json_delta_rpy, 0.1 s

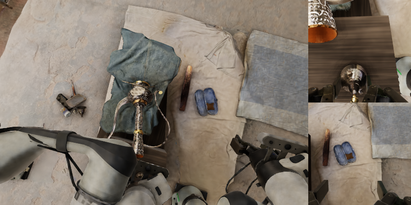R 344 -532 392, 46 -1 -89, 0 -100 2, 87. L 103 -208 347, -1 0 -100, -2 -100 0, 48. Camera 277 -207 1045, 16 5 -99, 27 -96 0

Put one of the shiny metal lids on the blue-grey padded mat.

{"right": {"grip": 1.00}, "left": {"position": {"x": 0.1, "y": -0.1, "z": -0.4}, "grip": 0.08}}
